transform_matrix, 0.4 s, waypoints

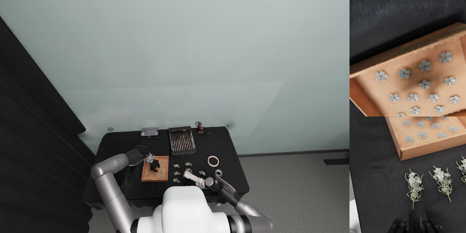R 319 -41 47, 29 69 -67, 92 -39 0, 17. L 425 164 68, -10 -24 -97, 92 -39 0, 31. Camera -63 29 1277, 65 -1 -76, -3 -100 -1
right matrix: 0.261 0.921 0.290 0.319 0.615 -0.390 0.685 -0.041 0.744 -0.001 -0.668 0.047; gripper: 0.017
left matrix: 0.377 0.921 -0.101 0.425 0.889 -0.390 -0.238 0.164 -0.259 0.000 -0.966 0.068; gripper: 0.031

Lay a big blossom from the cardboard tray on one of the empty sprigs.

right matrix: 0.261 0.921 0.290 0.319 0.616 -0.390 0.684 -0.042 0.743 0.000 -0.669 0.046; gripper: 0.016
left matrix: 0.381 0.919 -0.103 0.429 0.888 -0.394 -0.238 0.172 -0.259 -0.001 -0.966 0.014; gripper: 0.030
